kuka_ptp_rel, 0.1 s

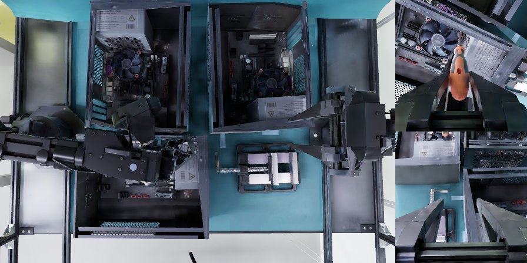R joints 1 -41 25 -1 61 1, -1 -186 357, 0 71 -70, 100 0 -1, 42. L joints -8 6 -8 1 91 -122, -51 81 246, 3 0 -100, 40 -92 1, 22. Camera -19 14 830, 5 -2 -100, -1 -100 2

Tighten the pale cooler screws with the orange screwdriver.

R: GRIP(42.2)
L: PTP_REL {A1 0.02, A2 -0.02, A3 0.21, A4 0.00, A5 -0.17, A6 -0.01}
L: GRIP(0.0)
